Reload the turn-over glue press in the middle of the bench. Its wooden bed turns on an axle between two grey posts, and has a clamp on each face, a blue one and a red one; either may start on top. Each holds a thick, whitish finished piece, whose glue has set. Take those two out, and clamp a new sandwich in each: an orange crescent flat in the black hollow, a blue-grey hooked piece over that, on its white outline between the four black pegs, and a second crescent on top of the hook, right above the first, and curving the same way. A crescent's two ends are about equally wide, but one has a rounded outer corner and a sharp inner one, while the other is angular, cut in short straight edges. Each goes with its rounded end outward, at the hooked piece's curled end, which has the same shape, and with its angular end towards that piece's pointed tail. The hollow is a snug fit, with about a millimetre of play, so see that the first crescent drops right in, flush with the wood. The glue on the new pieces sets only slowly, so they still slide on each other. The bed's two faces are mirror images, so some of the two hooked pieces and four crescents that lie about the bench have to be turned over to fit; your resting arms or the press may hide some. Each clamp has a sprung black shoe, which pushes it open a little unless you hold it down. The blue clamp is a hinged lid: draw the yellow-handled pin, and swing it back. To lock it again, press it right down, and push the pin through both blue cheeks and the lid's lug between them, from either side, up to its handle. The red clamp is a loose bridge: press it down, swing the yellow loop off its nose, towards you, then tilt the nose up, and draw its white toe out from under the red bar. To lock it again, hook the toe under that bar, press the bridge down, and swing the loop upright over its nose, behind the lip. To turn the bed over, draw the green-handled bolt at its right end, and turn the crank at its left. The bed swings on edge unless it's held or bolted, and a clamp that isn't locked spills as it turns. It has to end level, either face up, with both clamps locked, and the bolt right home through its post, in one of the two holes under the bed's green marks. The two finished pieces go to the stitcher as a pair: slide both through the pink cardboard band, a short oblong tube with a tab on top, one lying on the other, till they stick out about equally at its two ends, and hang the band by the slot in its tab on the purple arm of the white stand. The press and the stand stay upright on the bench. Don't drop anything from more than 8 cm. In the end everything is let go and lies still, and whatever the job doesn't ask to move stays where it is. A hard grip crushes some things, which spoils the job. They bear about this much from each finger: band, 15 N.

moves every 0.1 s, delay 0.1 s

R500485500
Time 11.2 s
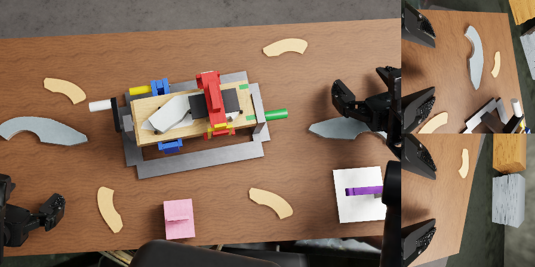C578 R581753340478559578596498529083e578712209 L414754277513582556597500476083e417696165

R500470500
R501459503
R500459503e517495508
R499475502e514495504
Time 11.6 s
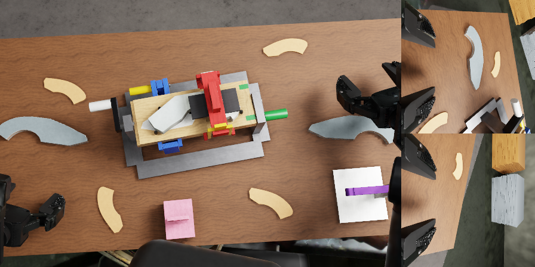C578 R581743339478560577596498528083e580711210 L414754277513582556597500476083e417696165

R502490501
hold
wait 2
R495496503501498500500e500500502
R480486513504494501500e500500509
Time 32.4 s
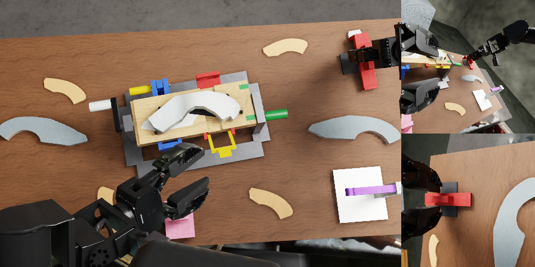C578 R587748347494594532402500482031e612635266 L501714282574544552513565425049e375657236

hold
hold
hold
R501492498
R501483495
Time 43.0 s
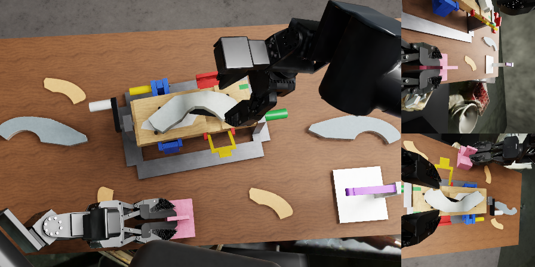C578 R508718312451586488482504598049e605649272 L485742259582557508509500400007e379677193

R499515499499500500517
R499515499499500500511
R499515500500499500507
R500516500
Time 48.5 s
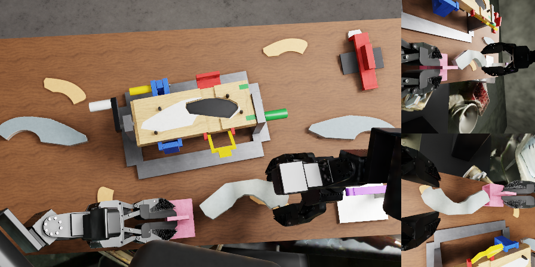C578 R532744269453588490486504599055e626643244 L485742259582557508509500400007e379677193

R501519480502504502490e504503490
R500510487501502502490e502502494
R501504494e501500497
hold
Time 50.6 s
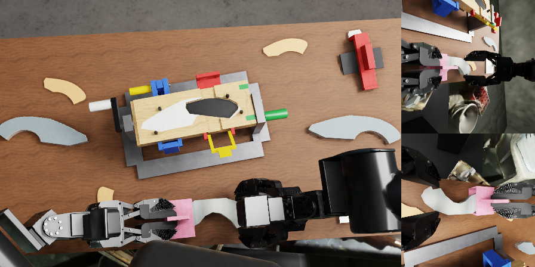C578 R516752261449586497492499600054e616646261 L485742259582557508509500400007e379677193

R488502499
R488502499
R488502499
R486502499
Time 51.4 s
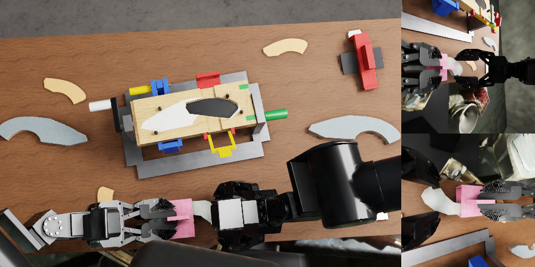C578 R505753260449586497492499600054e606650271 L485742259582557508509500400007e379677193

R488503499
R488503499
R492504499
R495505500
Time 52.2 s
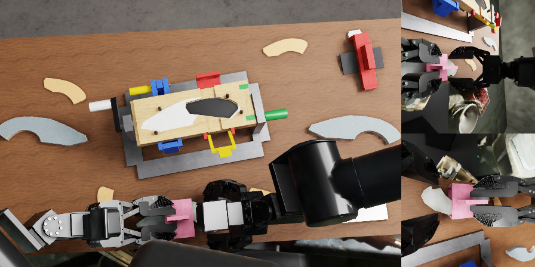C578 R500755260449586497492499600066e601653274 L485742259582557508509500400019e379677193

hold
hold
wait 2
R502495500 L496497500
R505490500 L492494499
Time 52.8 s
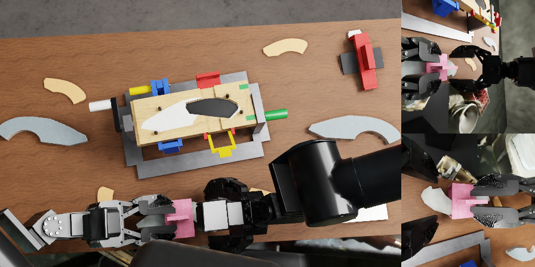C578 R500755260449586497492499600070e601653274 L485741259582557507509500400022e379676193

R506486501 L490493499
R504491501 L494496499
R502490501501500500494 L496497500
R503487500500500500494 L497495500
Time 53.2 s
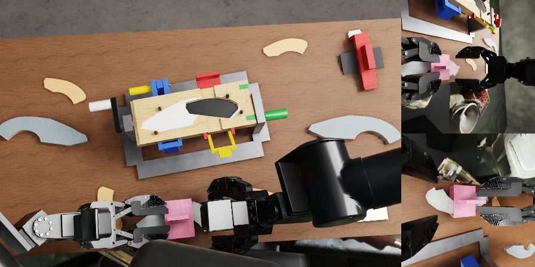C578 R502751260449586497492499600070e603650273 L482740259581558507509500400022e377672193

R502485502500500500495 L496494500
R502485502 L495494500
R501487501 L496495500
R501471501501500501484 L500483503500500500514
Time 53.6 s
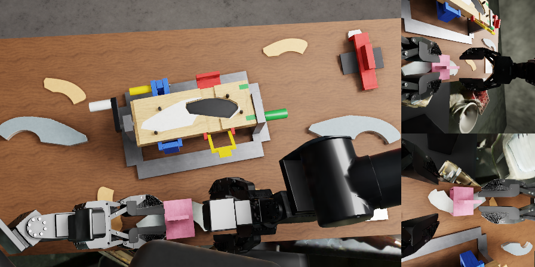C578 R503746260449586497492499600065e605646272 L480737259581558508509500400022e375669194

R501454501500500501484 L504470506500500500514
R498467503502499501488 L503475506501501500525
R498489505502499500495 L501487503501501500519
L501494501500500500512
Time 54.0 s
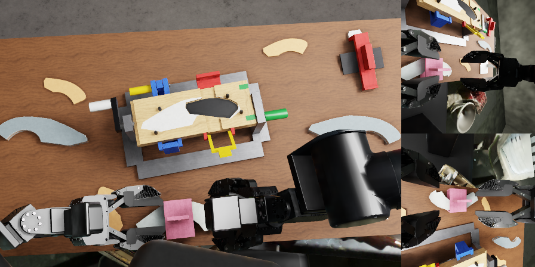C578 R503734260449586497492499600050e607640270 L481729261582557507509500400041e374666195

L502494501500500500505
L501495501
L501495502
L501495502
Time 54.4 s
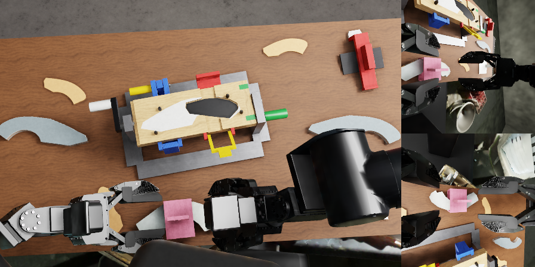C578 R503734260449586497491499600050e607640271 L481727261581558507509500400049e374666196

L501495502
L500495502
L501495502
L501496501
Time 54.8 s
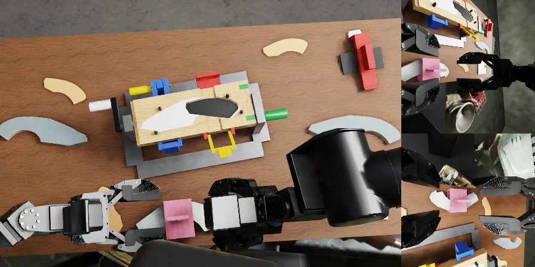C578 R503734260449586496491499600050e607640271 L482725261581558507509500400049e373665196

L501495501
L501495501
L501495501e497495505
L501495502e497494505
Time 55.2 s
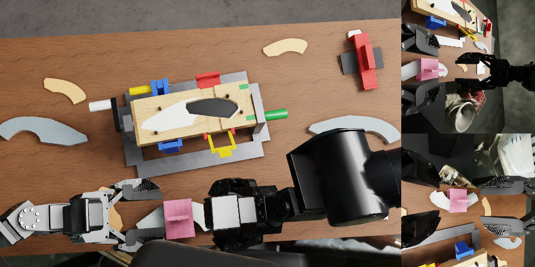C578 R503734260449586496491499600050e607640271 L482723261581558507509500400049e373665196

L500497501
L500498501
hold
hold
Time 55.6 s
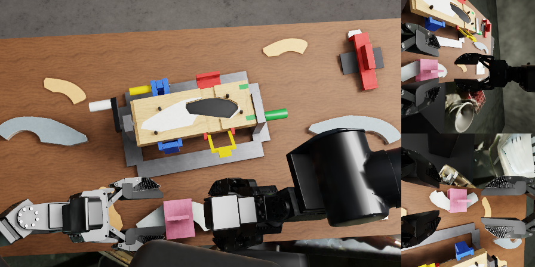C578 R503734260449586496491499600050e607639270 L482722262581558507509500400049e373664198

hold
R500477500
R500455500
R497444505503500502500
R498444505503500501500
R499466504
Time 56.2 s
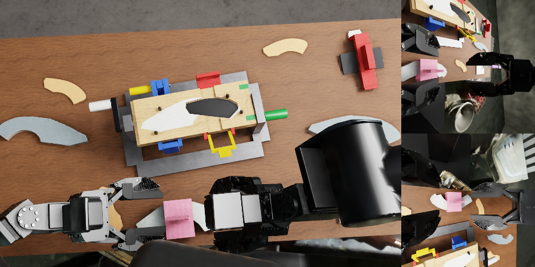C578 R503717259450586495492501600050e609630268 L482722262581558507509500400049e373664198

R498488506503499501500
hold
hold
hold
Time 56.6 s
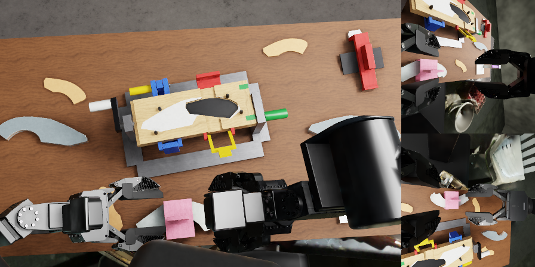C578 R503711260449586497491499600050e609625267 L482722262581558507509500400049e373664198

R499500502e501501499
R496500508501500501500e500502501
R492499516501500502500e499503502
R487497523501500504500e497504504
R483496531503499504500e495506506
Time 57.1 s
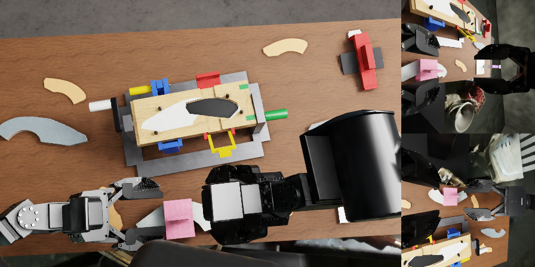C578 R501711265447585498491497600050e609626267 L482722262581558507509500400049e373664198

R482497537503499504500e493507508
R481496543503499505500e493508508
R482496549504499505500e493510509
R484497552505498504500e491512510
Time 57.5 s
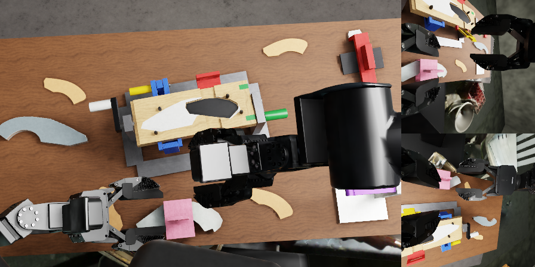C578 R493709281442581501489491599050e606629270 L482722262581558507509500400049e373664198

R486499555505498503500e490513511
R490501558505498502500e489514511
R495503559505498500500e488516511
R501507559505499498500e488517510
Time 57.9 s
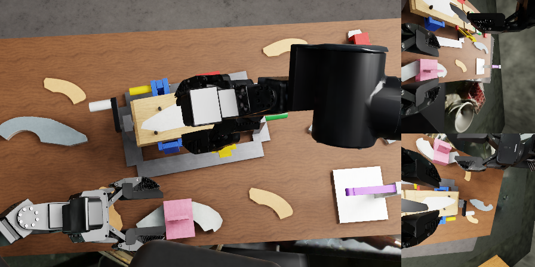C578 R489708304439579505484482597050e602634274 L482722262581558507509500400049e373664198

R506510559505499497500e488518509
R512515557505498495500e488519508
R519519554504499493500e488520508
R525523550503500492500e488521507
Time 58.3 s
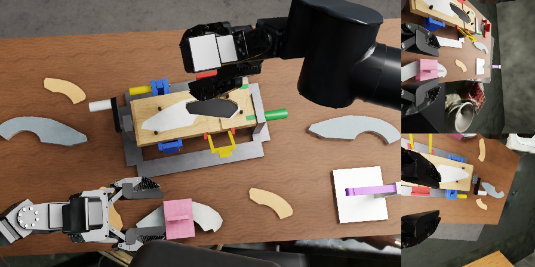C578 R492713328445583510479475595050e597641278 L482722262581558507509500400049e373664198

R531526546502500490500e488521505
R537530539500501488500e487521505
R541532533499502487500e487521504
R544533528497502487500e488521503
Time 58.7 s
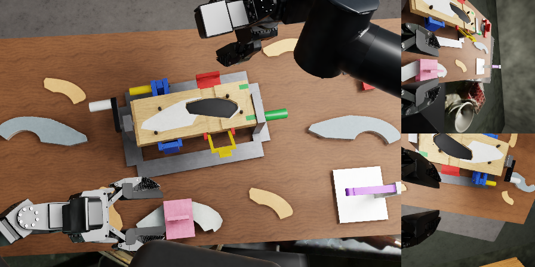C578 R507724346459590512474476594050e592649280 L482722262581558507509500400049e373664198

R545532521496502486500e488520502
R546531515496503486500e489518501
R544530509495504487500e491517500
R543528504495504488500e491516500
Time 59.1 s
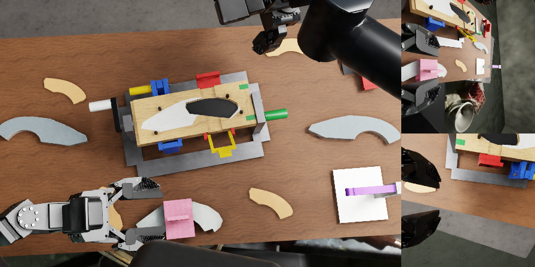C578 R526736355480597509473486595050e588657281 L482722262581558507509500400049e373664198

R538524500495503489500e492514499
R533520498495502490500e492512500
R525516497495502492500e493510500
R519512497496502494500e495507500
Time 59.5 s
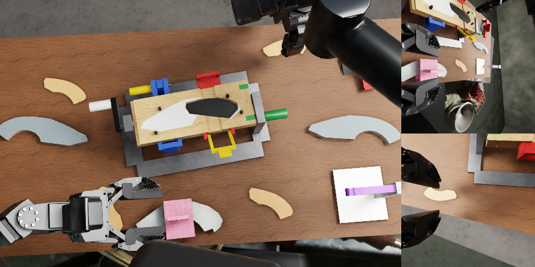C578 R542745355496600503475496597050e585662281 L482722262581558507509500400049e373664198

R510507498498501497500e498504500
R503503498e500502499
hold
hold
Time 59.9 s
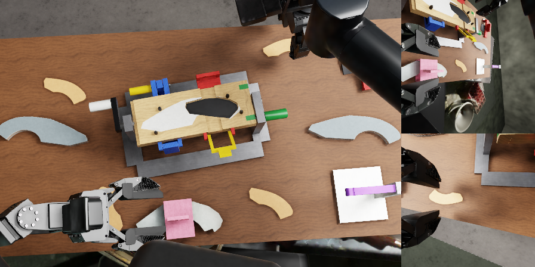C578 R545747355500600500477500597050e584664281 L482722262581558507509500400049e373664198

hold
hold
R501512500500500500494
R500522500500500500494
R499525499499500500495
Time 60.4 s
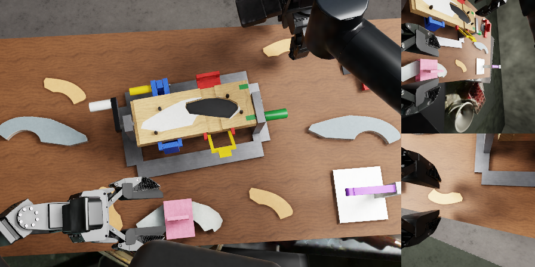C578 R546750355500600500477499597048e583665281 L482722262581558507509500400049e373664198

R499521499
R500514499
R499509499
R498504500500500500476
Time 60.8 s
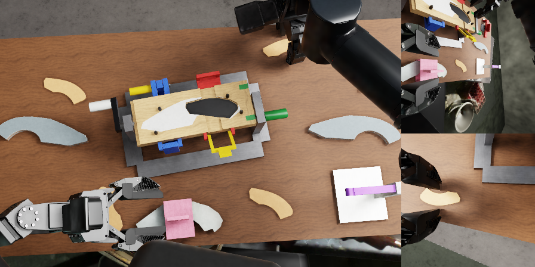C578 R546757355500600500477500597044e581668280 L482722262581558507509500400049e373664198

R498502500500500500476
R499501500500500500482
R499501499500500500491
R499501499500500500491
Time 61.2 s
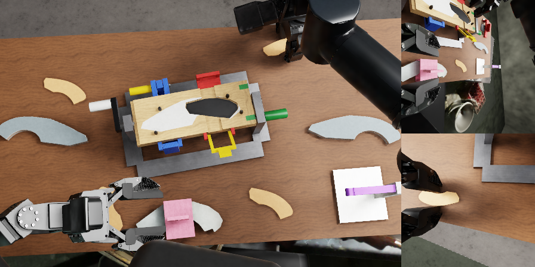C578 R545757355500600500477500597030e580668281 L482722262581558507509500400049e373664198

R499501499500499500491
R499492499
R498482498
R490466492
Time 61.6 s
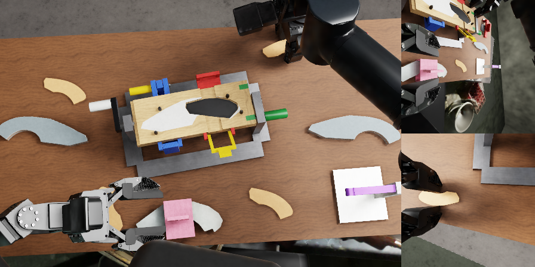C578 R545756354500600499476501597030e581667280 L482722262581558507509500400049e373664198

R482457485
R474453482
R474453480
R474452479
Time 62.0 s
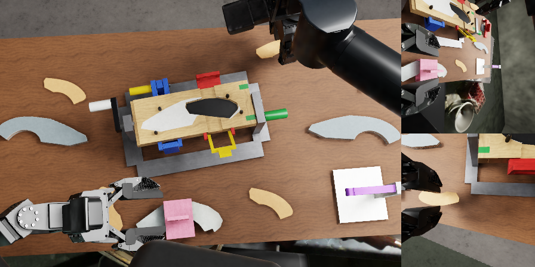C578 R538740347500600499477501597030e586662280 L482722262581558507509500400049e373664198

R475452479
R475452480
R475453480
R475453479e495465508
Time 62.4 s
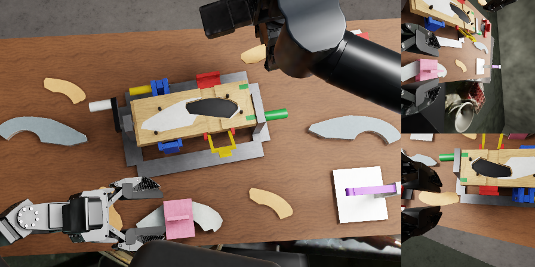C578 R529721337500600499477501597030e587655282 L482722262581558507509500400049e373664198

R474453478e492460509
R487470491
R495490498
hold
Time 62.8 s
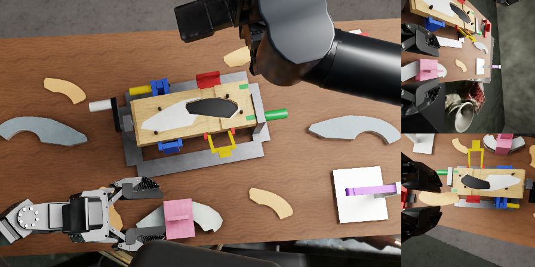C578 R521707331500600500476500597030e585644284 L482722262581558507509500400049e373664198

hold
hold
R499499499e499499500
R495501498e497497501
R490504497499499501490e495495502
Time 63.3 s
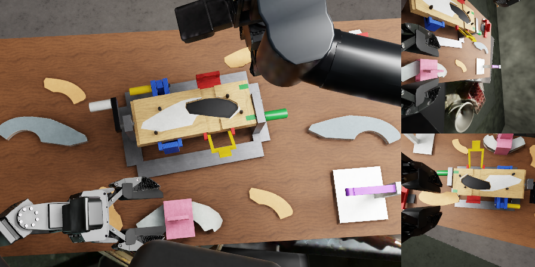C578 R521708331500600500477500597030e585644284 L482722262581558507509500400049e373664198

R486506496499498502490e493493503
R484508495499498502490e491490504
R481509492498497501490e488488505
R481510491498498501490e486486505
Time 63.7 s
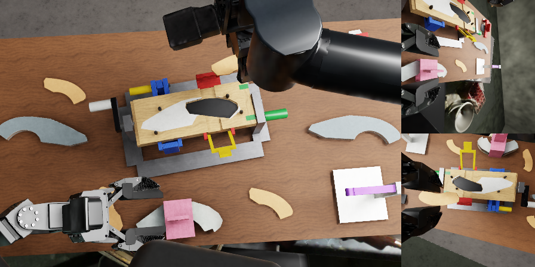C578 R514711328497600497474503596030e582641286 L482722262581558507509500400049e373664198

R481511491498499501490e485484504
R483511490e484483504
R484512489499501500490e484482503
R487512489499502500490e484481502
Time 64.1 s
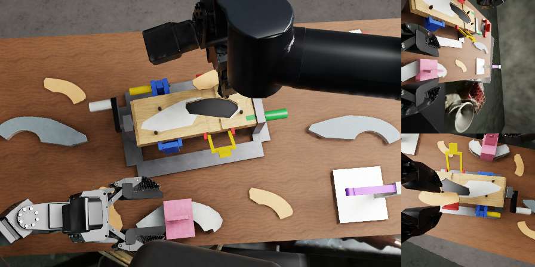C578 R506716322495600493473506596030e575635287 L482722262581558507509500400049e373664198

R491511491500504499490e484481501
R494509491500505499490e484481500
R497508492501505498490e484481500
R500507495502506497490e484481499
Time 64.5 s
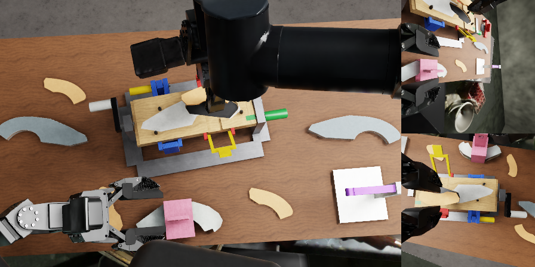C578 R501721316495599491479508597030e568627288 L482722262581558507509500400049e373664198

R502506496502506497490e484483498
R504505498502507497490e487484498
R505504499502507497490e488486497
R505502501503505497490e489488497
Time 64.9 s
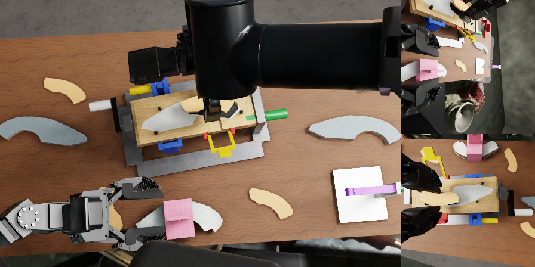C578 R502724313497600493488507599030e563620287 L482722262581558507509500400049e373664198

R505501502503504497490e492490498
R504500501502504498490e494493498
R503500501501503499490e496495499
R502499502e498498499
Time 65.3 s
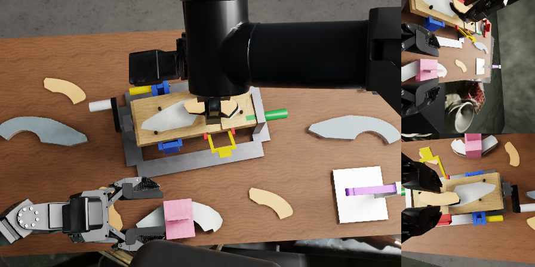C578 R503725313500600495495505600030e560617287 L482722262581558507509500400049e373664198

R500499502
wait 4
R500504500
R500507500
R500507499
